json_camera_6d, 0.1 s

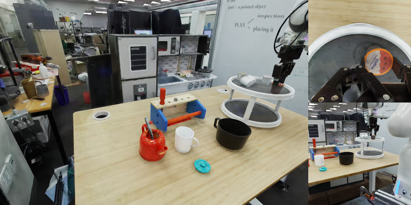R 585 -91 699, 0 90 44, -87 22 -45, 51. Camera 454, 2 -89 -46
{"arm": {"position": [0.585, -0.091, 0.699], "rotation": [0.497, 0.381, -0.780, -0.868, 0.216, -0.447], "gripper": 0.051}}

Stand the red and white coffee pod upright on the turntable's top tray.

{"arm": {"position": [0.581, -0.088, 0.707], "rotation": [0.511, 0.407, -0.757, -0.859, 0.215, -0.464], "gripper": 0.011}}
